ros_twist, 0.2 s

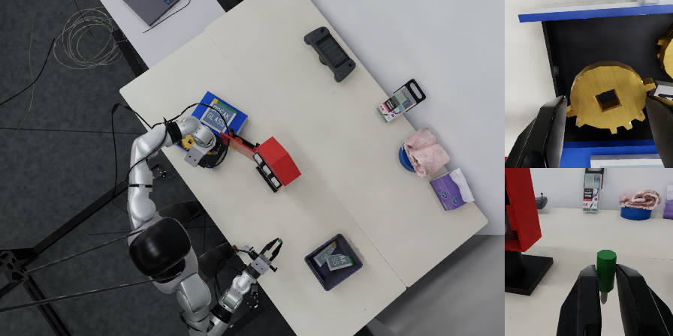R 274 -177 143, 98 21 -1, 21 -98 -1, 11. L 282 219 83, -2 1 -100, -31 95 1, 50. Camera 229 -99 1504, 9 12 -99, 80 -60 0

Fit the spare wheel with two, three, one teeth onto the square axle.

right_twist: {linear: {x: 0.000, y: 0.000, z: 0.000}, angular: {x: 0.00, y: 0.00, z: 0.00}}
right_gripper: {position: 0.000}
left_twist: {linear: {x: -0.001, y: 0.003, z: 0.000}, angular: {x: 0.00, y: 0.00, z: 0.00}}
left_gripper: {position: 0.035}
